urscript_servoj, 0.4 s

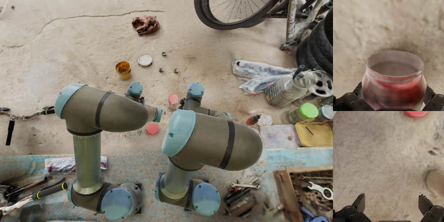R joints 73 -71 130 -149 -90 43, 456 -176 121, 0 1 -100, 86 51 1, 87. L joints 71 -51 117 -154 -70 263, 558 219 35, 6 33 -94, -98 19 0, 87. Camera 73 -5 1132, 38 -4 -93, -5 -100 2
servoj([1.2717, -1.2461, 2.2711, -2.5985, -1.5727, 0.7457]) # right
rq_move(1) # right
servoj([1.2429, -0.8851, 2.0407, -2.6886, -1.2296, 4.5832]) # left
rq_move(1) # left

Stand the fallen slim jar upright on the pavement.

rq_move(0) # right
servoj([1.2415, -0.8834, 2.0396, -2.6876, -1.2241, 4.5813]) # left
rq_move(52) # left
